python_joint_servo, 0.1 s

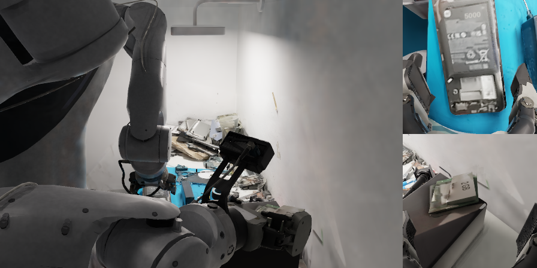R joints -143 -85 127 -131 -65 -38 -1, 254 -343 193, 94 25 -25, 26 -97 -1, 121. L joints -1 -106 44 -94 -164 4 86, 244 78 42, 30 55 -78, 85 -53 -4, 92. Camera -85 -668 483, 51 80 -33, 84 -54 0
right.servo_j([-2.497, -1.486, 2.216, -2.284, -1.128, -0.660, -0.015])
right.gripper.move(0.121)
left.servo_j([-0.021, -1.848, 0.772, -1.643, -2.870, 0.074, 1.502])
left.gripper.move(0.092)

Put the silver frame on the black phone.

left.servo_j([-0.120, -1.739, 0.765, -1.781, -2.826, 0.095, 1.449])
left.gripper.move(0.093)
